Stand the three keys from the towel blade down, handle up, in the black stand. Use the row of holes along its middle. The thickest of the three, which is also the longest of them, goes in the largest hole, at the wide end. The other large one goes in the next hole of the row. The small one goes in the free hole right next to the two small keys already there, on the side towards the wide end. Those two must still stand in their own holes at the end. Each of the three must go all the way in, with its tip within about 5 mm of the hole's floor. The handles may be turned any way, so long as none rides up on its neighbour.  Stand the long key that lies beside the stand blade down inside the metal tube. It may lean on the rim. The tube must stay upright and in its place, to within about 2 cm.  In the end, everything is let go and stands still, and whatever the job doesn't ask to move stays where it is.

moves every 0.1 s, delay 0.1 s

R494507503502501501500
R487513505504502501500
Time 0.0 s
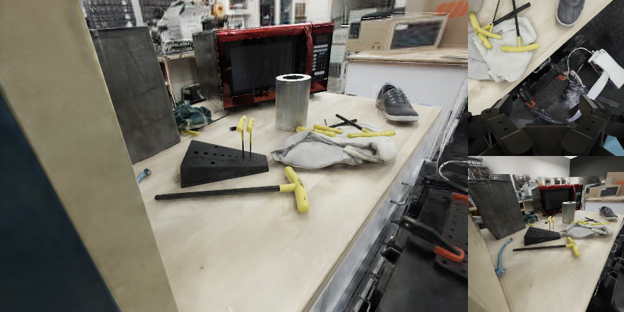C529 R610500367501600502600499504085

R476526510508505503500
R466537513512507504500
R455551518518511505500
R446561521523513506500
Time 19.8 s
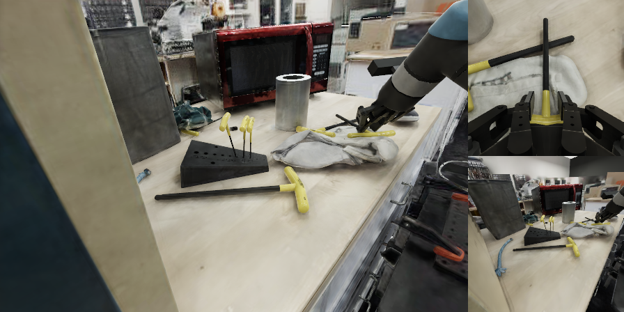C529 R587568391493584554599500513031

R500500499500500500469
R500500499500500500469
hold
R500500499500500500478
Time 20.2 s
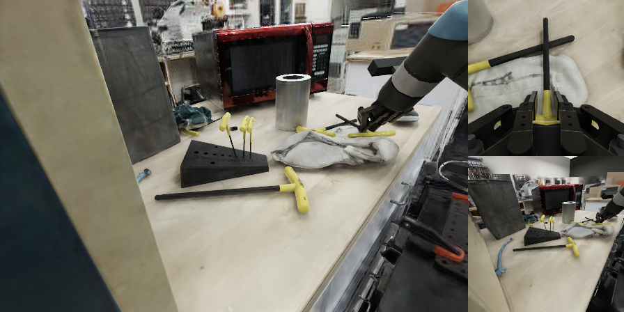C529 R587568391493584554599500513013

R500500499500500500488
R500500499500500500487
R500500500500500500487
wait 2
R496491496499502500490
R492481492497505500490
R478469484493513500490
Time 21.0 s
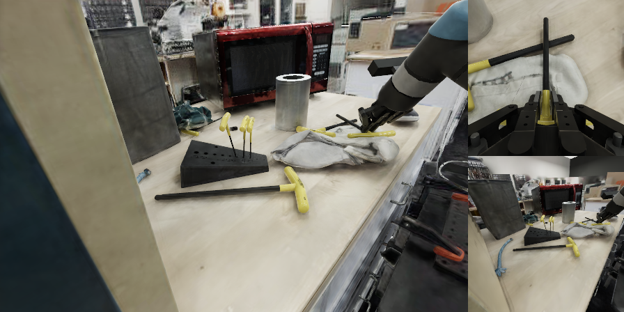C529 R587567390494584553599500512013

R466458477489520500490
R448450474483529501490
R434445472479535502490
R421444476475540504490
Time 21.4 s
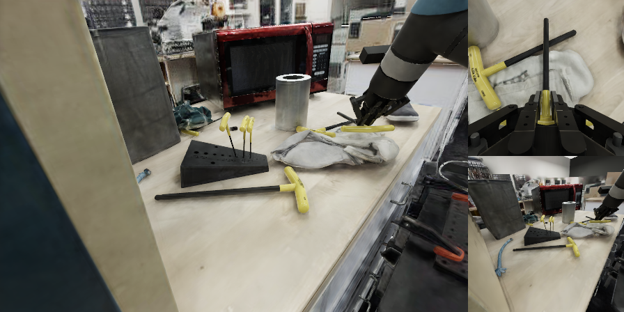C529 R576557384503591542600501491013

R412445480472543506490
R405450487471544509490
R401454494470544511490
R397458502471544514490
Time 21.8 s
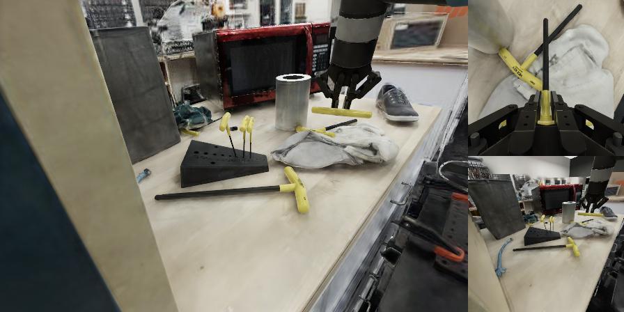C529 R557547381508598520592501460013

R395462508472543517490
R393465514474542520490
R393468519475541522490
R392469523478540524490
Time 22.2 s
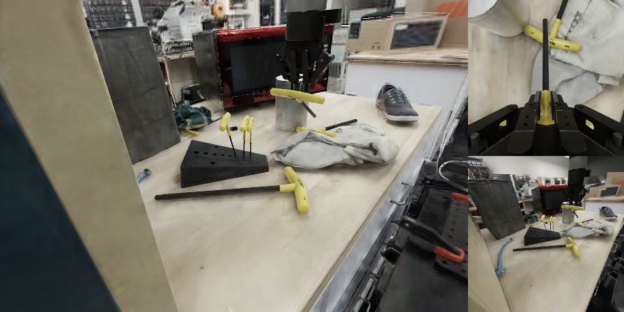C529 R528537383493600495569501428013

R392470525479539526490
R392471523482539528490
R392471521484538529490
R394471510487538530490
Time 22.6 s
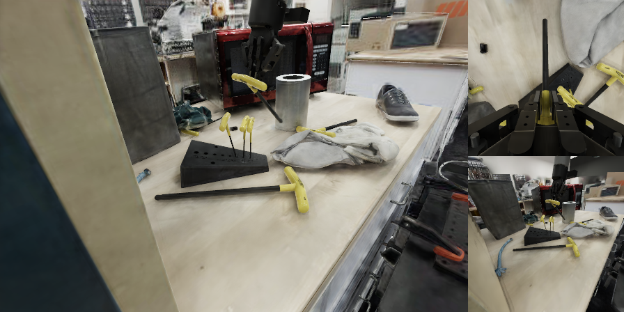C529 R506531387471595486545501411013

R396470499490539530490
R409474477493536527490
R421477458495533524490
R444488445496526518490
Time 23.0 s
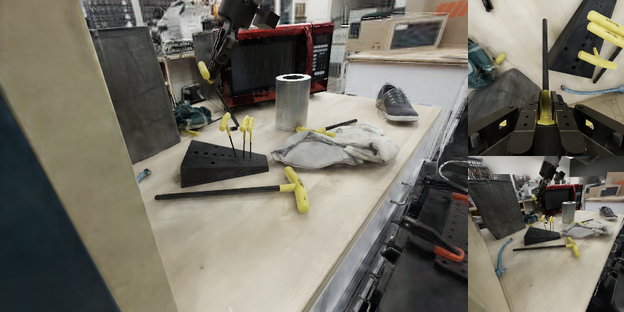C529 R480524384445583494512501401013

R462498438498520513490
R479507444498513508490
R490511451499508505490
R496508467500504503490
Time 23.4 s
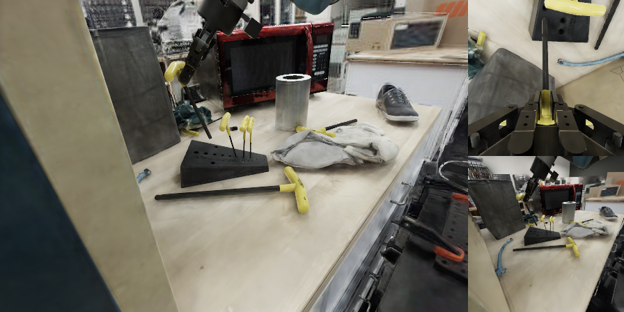C529 R473525372438579500499499400013

R499505479
R500501489
R500499495
R500497498
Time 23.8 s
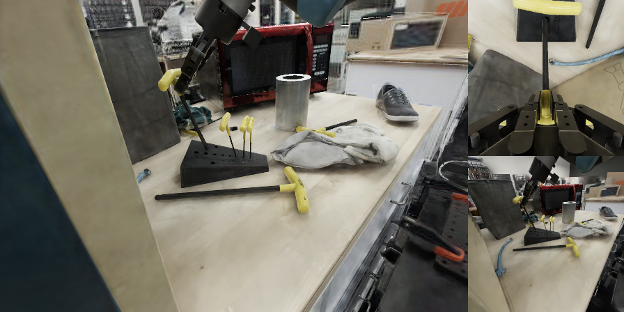C529 R473527367438578501497499400013

R500497500
R500497501
R500497501
R500498501
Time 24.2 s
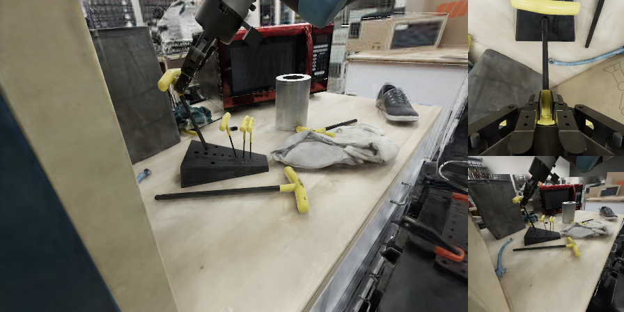C529 R473526367437578501497500400013

hold
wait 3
R500503500499501499490
R500506500498501498490
R499508500
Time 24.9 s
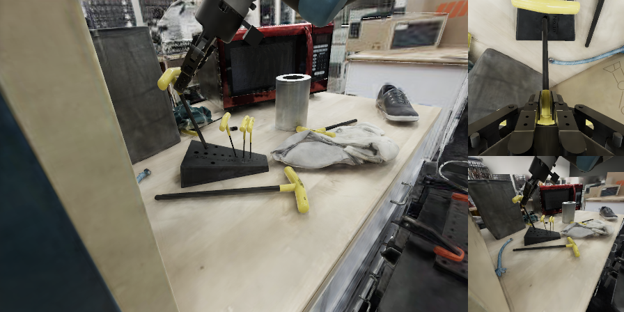C529 R473526367437578501497500400013

R498510500
R497510501
R497511501
R496510500
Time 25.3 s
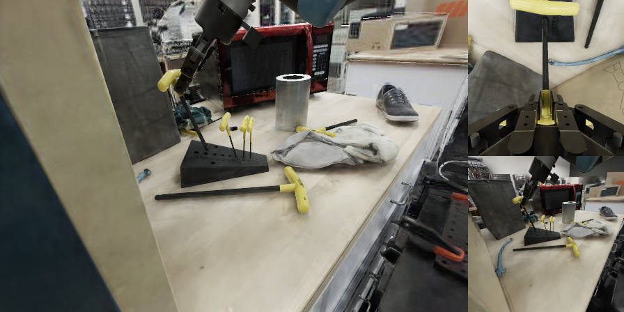C529 R473527367438578501497499400013

R496510500
R497509500
R498508500500500501490
R502507499500500504490
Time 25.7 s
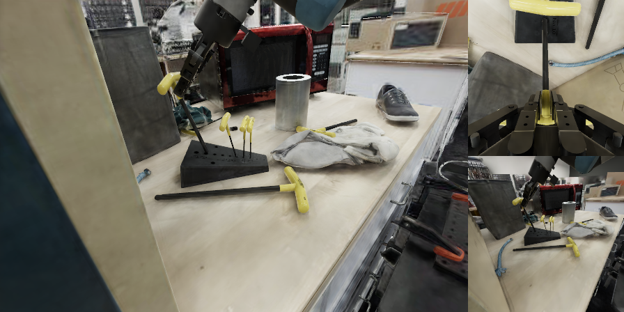C529 R472528367438578501496499400013

R506507499500500507490
R512507499500500511490
R517506499500500513490
R515504499500500511490
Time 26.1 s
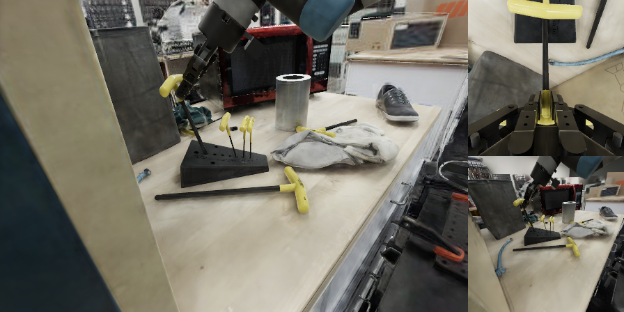C529 R474530367433574501497499400013

R511503499500500508490
R507502499500500505490
R504502499
R502501500
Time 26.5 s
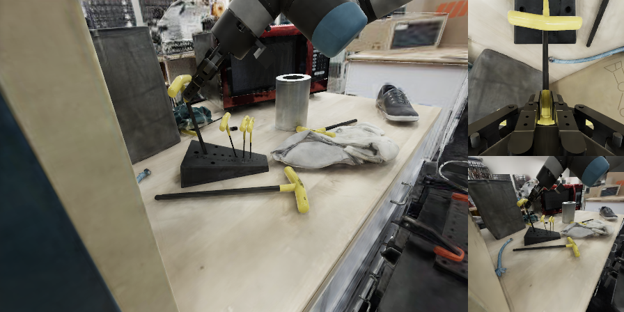C529 R476530367428570502497499400013

hold
hold
hold
hold
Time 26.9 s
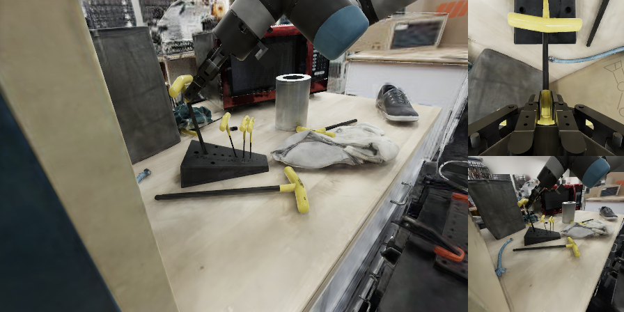C529 R477530367428569501497499400013

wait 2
R505501500500500503490
R509501500501500507490
R513502500501500510490
R516502499501500512490
R516505499501500512490
